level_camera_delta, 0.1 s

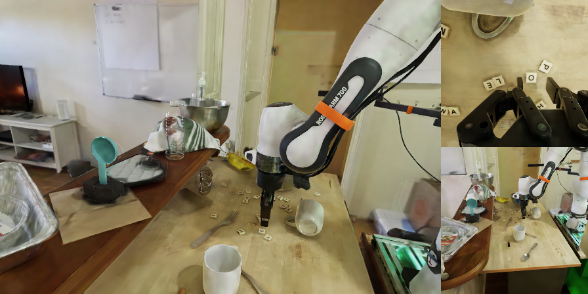R 158 448 637, 1 100 1, -25 1 -97, 40. Camera 497, 2 34 94, 100 -5 0

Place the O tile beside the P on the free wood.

R496501498499500501499
